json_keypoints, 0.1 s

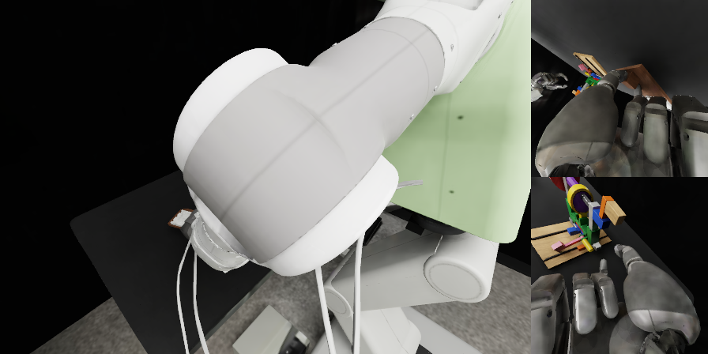R 424 -163 162, 67 68 -31, 51 -12 85, 29, tips -46 -77 197, -44 -113 198, -24 -79 96, -4 -83 91, 16 -88 80. L 330 336 74, 20 -46 -86, 92 39 1, 24, tips -43 78 196, -43 111 196, -25 76 99, -5 79 94, 14 82 85. Camera -67 610 564, 53 -62 -57, -76 -65 0
{"right": {"points": [343.5, -244.4, 199.1, 411.1, -160.0, 141.6, 436.1, -165.9, 183.1], "thumb": [-46.2, -77.0, 197.1], "index": [-43.6, -113.4, 197.6], "middle": [-23.9, -78.6, 96.1], "ring": [-4.3, -82.7, 90.8], "little": [16.3, -88.3, 79.6]}, "left": {"points": [305.4, 391.4, 177.4, 349.7, 344.1, 74.0, 309.6, 327.3, 73.7], "thumb": [-43.0, 78.2, 195.6], "index": [-43.2, 111.0, 196.2], "middle": [-24.8, 76.3, 99.4], "ring": [-4.7, 78.7, 94.2], "little": [14.1, 82.2, 84.5]}}

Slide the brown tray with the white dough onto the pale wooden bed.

{"right": {"points": [343.5, -244.4, 199.0, 410.5, -159.8, 140.7, 436.8, -166.1, 184.1], "thumb": [-46.1, -77.3, 197.0], "index": [-43.4, -112.8, 197.4]}, "left": {"points": [300.8, 382.5, 176.6, 333.5, 330.0, 73.3, 314.9, 322.6, 73.1], "thumb": [-43.3, 77.6, 195.9], "index": [-43.2, 111.1, 196.2], "ring": [-4.8, 78.8, 94.1]}}
